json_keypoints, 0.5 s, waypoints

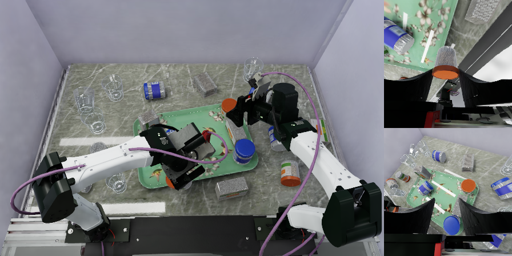R 342 -147 206, 67 62 -40, 58 -78 -24, 65. L 138 47 131, 11 -28 -95, -86 -50 5, 65. Camera -180 23 962, 51 -2 -86, -2 -100 2
{"right": {"points": [261.4, -221.4, 253.2, 317.8, -113.7, 215.6, 367.0, -179.8, 195.6]}, "left": {"points": [124.5, 80.5, 245.5, 100.9, 25.9, 132.9, 174.6, 69.0, 129.0]}}

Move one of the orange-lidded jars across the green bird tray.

{"right": {"points": [319.3, -158.0, 244.1, 332.2, -32.7, 226.2, 405.8, -71.0, 210.3]}, "left": {"points": [115.2, 61.5, 253.9, 91.1, 52.8, 134.5, 127.8, 78.3, 133.6]}}
